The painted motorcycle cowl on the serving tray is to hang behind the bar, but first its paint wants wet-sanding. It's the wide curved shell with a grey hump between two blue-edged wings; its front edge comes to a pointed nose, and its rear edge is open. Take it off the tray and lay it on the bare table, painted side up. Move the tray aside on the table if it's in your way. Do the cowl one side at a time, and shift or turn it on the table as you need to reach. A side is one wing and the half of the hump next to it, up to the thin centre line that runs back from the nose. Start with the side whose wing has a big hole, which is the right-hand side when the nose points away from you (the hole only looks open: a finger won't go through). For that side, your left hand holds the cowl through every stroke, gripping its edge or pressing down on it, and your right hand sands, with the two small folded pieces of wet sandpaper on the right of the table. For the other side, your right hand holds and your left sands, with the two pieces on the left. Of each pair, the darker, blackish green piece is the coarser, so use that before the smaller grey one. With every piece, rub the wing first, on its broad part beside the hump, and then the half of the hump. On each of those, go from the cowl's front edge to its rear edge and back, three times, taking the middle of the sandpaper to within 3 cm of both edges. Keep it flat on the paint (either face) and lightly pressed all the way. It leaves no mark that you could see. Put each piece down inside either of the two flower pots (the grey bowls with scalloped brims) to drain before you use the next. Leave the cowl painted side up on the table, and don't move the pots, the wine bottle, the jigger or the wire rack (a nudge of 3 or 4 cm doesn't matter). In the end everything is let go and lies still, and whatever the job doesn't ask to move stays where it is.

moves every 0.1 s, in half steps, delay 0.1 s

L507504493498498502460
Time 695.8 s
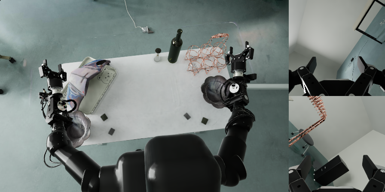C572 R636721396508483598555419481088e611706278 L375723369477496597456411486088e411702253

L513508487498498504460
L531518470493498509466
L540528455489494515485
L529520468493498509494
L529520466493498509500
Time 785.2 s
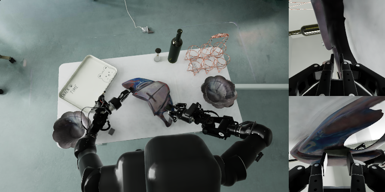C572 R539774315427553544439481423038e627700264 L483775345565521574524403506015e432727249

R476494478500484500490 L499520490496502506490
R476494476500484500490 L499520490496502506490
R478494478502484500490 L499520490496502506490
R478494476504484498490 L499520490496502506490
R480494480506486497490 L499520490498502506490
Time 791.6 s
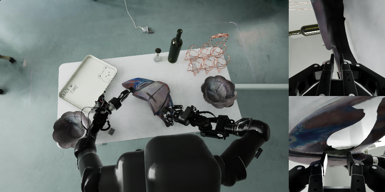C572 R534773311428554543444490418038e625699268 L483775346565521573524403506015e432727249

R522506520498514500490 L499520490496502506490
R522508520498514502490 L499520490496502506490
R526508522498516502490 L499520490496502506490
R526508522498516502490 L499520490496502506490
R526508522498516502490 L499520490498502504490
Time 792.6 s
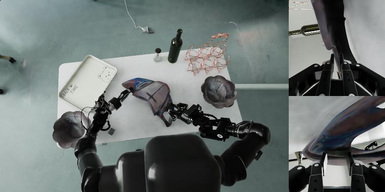C572 R541775319435552555428480434038e626701265 L483775345565520574524403506015e432727249

R519508512494510501490 L499520490496502506490
R519508512491508507490 L499520490496502506490
R519506512487506513490 L499520490496502506490
R519506512487506513490 L499520490496502506490
R515508507494504505490 L499520490496502506490
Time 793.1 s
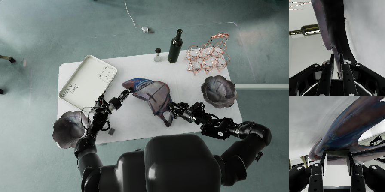C572 R544776321433551554427468440038e627701264 L483775345565521574524403506015e432727249

R508506503 L499520490496502506490
R506504502 L499520490496502506490
R504504502 L499520490496502506490
R504504502 L499520490496502506490
R504504502 L499520490496502506490
R504504502 L499520490496502506490
R504504502 L499520490498502506490
R504504502 L499520490498502506490
R504504502 L499520490496502506490
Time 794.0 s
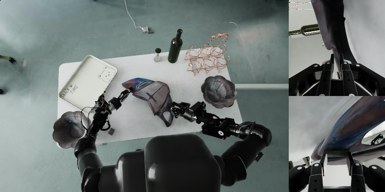C572 R545776321433551553427465441038e627701264 L483775345565521574524403506015e432727249

R504504502 L499520490496502506490
R504504502 L499520490496502506490
R504504502 L499520490496502506490
R504504502 L499520490496502506490
R504504502 L499520490496502506490
R504504502 L499520490496502506490
R504504502 L499520490498502506490
R504504502 L499520490498502506490
R504504502 L499520490496502506490
R504504502 L499520490496502506490
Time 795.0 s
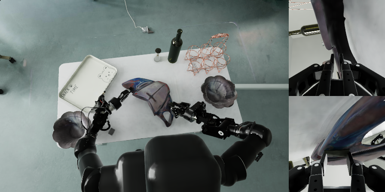C572 R545776321433551553427465441038e627701264 L483775345565521574524403506015e432727249

R504504502 L499520490496502506490
R504504502 L499520490496502506490
R504504502 L499520490496502506490
R504504502 L499520490496502506490
R504504502 L499520490496502506490
R504504502 L499520490496502506490
R504504502 L499520490496502506490
R504504502 L499520490496502506490
R504504502 L499520490498502506490
R504504502 L499520490498502504490
R506498502 L499520490496502504490
R510492501 L499520490496502506490
R516476503 L499520490496502506490
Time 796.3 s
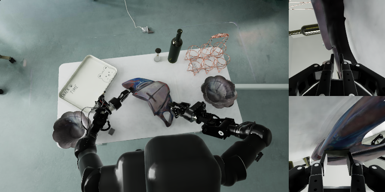C572 R546776321433552553427465441038e628701264 L483775345565520574524403506015e433727249

R518458505 L499520490496502506490
R516452525500502506490 L499520490496502506490
R513458539495504512490 L499520490496502506490
R507474563493506517490 L499520490496502506490
R500488576488508521490 L499520490496502506490
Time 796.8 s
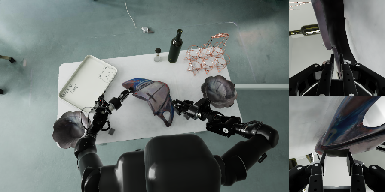C572 R549770325431551552428458445038e630696263 L483775345565521574524403506015e432727249

R495494560491506515490 L499520490496502506490
R489494557491504517490 L499520490496502506490
R489498565488504523490 L499520490496502506490
R490496567490506519490 L499520490496502506490
R482504549493504513490 L499520490496502506490
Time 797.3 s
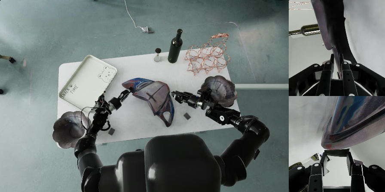C572 R550771340426546549434440455038e624701268 L483775345565521574524403506015e432727249

R475508538495504514490 L499520490496502506490
R475510530495502512490 L499520490496502506490
R480508524497502508490 L499520490496502506490
R487500517 L499520490496502506490
R485498507 L499520490498502506490
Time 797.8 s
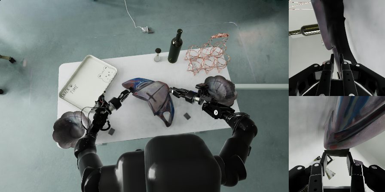C572 R546775347424542549438432461038e617707273 L483775345565521574524403506015e432727249

R486500505 L499520490498502506490
R488504503 L499520490496502506490
R488506503 L499520490496502506490
R492502503 L499520490496502506490
R492498503 L499520490496502506490
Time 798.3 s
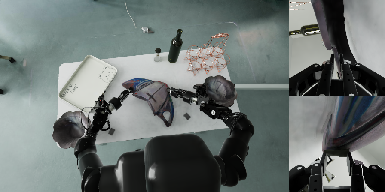C572 R543776347423542549438432461038e614709273 L483775345564521574524403506015e432727249

R494500503 L499520490496502506490
R494502501 L499520490496502506490
R492502501 L499520490496502506490
R492500499 L499520490496502506490
R492500497 L499520490496502506490
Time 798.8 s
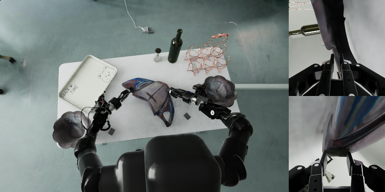C572 R543777348424541550438432461038e614709273 L483775345564521574524403506015e432727248

R492500497 L499520490498502506490
R492500497 L499520490498502506490
R492498497 L499520490496502506490
R492498497 L499520490496502506490
R492500497e499508494 L499520490496502506490
R492500497e499508494 L499520490496502506490
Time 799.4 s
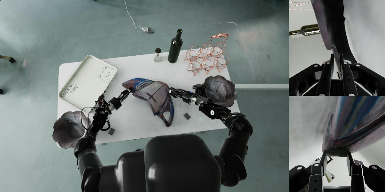C572 R543777348424542550438432461038e614710273 L483775345564521574524403506015e432727248

R492500497 L499520490496502506490
R492498497 L499520490496502506490
R492498497 L499520490496502506490
R492500497 L499520490496502504490
R492500497 L499520490496502504490
R491492493502494502490 L499520490498502506490
R487484491504490504490 L499520490498502506490
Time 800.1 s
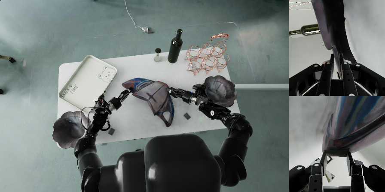C572 R543777348424541550438432460038e614710272 L483775345565521574524403506015e432727249

R481482488510490497490 L499520490496502506490
R481482488515492487490 L499520490496502506490
R477480486519492484490 L499520490496502506490
R475478486519492484490 L499520490496502506490
R475480486517492485490 L499520490496502506490
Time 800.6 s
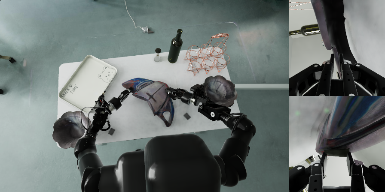C572 R540774346425543550434444450038e616708273 L483775345565521574524403506015e432727249

R475482484513490487490 L499520490496502506490
R477484484511490489490 L499520490496502506490
R475484484509490491490 L499520490496502506490
R475486484509490491490 L499520490496502506490
R475486484509490493490 L499520490498502506490
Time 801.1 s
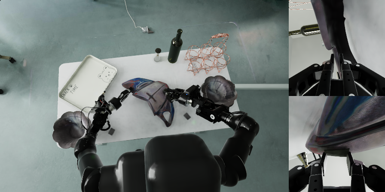C572 R536772343428548550431458441038e617704274 L483775345565521573524403506015e432727249

R475486484506488495490 L499520490498502506490
R473486482506488495490 L499520490496502506490
R477488484509490493490 L499520490496502506490
R477488484508490495490 L499520490496502506490
R477488484506490497490 L499520490496502506490
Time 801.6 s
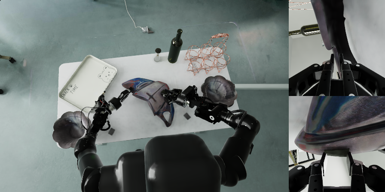C572 R532770339427550547434467433038e617702275 L483775345565521574524403506015e432727248

R477490482504490496490 L499520490496502506490
R477490482504490496490 L499520490496502506490
R479490484504490498490 L499520490496502506490
R479492484504490498490 L499520490496502506490
R479492482504490498490 L499520490498502506490
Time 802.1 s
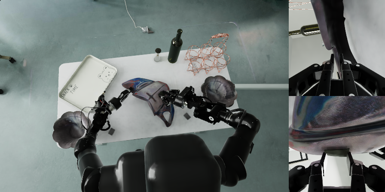C572 R528768336426551544438472427038e617701276 L483775345564521573524403506015e432727248

R477490482502490500490 L499520490498502504490
R477490482502490500490 L499520490496502504490
R478492480504488498490 L499520492496502506490
R476492480506488499490 L499520492496502506490
R476492480506490499490 L499520490496502506490
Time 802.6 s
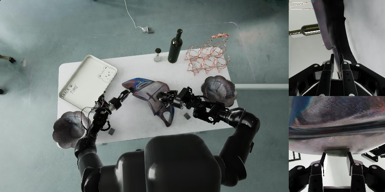C572 R525767333424551540442476422038e616700277 L483775345565520574523403506015e433727249

R476492478506490499490 L499520490496502506490
R478492478504488496490 L499520492496502506490
R478492480504488496490 L499520492496502506490
R478492480504488496490 L499520490496502506490
R478492478504490496490 L499520490496502506490
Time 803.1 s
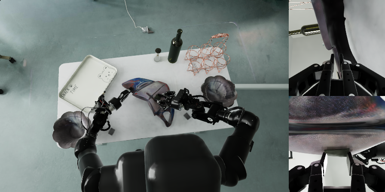C572 R521766329423552537448482416038e616699278 L483775345565520574524403506015e433727249

R478494478504490496490 L499520492496502506490
R478492478504488496490 L499520492496502506490
R480494480504488494490 L499520490496502506490
R480494480506488495490 L499520490496502506490
R480494478507490493490 L499520492496502506490
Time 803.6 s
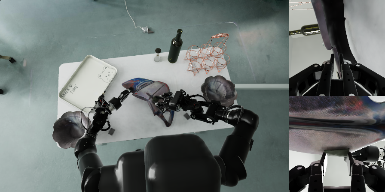C572 R518765325423555533454489412038e614697280 L483775345565520574524403506015e432727249

R480494478505490490490 L499520492496502506490
R478494476505488490490 L499520490496502506490
R480494480505490490490 L499520490496502506490
R483496483502492494490 L499520492496502506490
R483498483505492492490 L499520492496502506490
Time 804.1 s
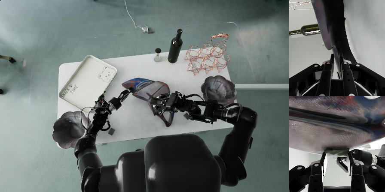C572 R514765322426560531460497409038e613695282 L483775345565521574524403506015e432727249

R485500485509494487490 L499520490496502506490
R483500483511494487490 L499520490496502506490
R485500483504494494490 L499520492496502506490
R487502485 L499520492498502506490
R491502489 L499520490498502506490
